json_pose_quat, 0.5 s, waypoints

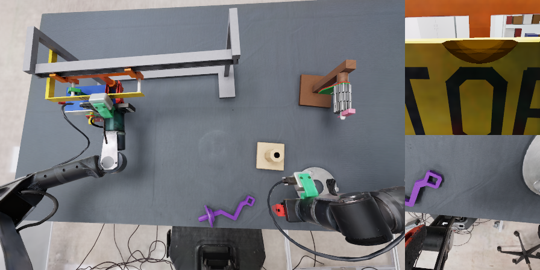R 177 -221 153, -13 7 -99, 5 -100 -7, 98. L 540 291 193, 100 5 -1, 5 -100 -5, 24. Camera 304 -8 717, 15 7 -99, -2 -100 -7
{"right": {"position": [0.177, -0.221, 0.153], "rotation": [0.035, -0.997, -0.025, 0.065], "gripper": 0.098}, "left": {"position": [0.540, 0.291, 0.193], "rotation": [0.034, -0.710, 0.000, -0.703], "gripper": 0.024}}

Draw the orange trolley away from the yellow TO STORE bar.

{"left": {"position": [0.541, 0.249, 0.194], "rotation": [0.017, -0.712, 0.013, -0.702], "gripper": 0.023}}
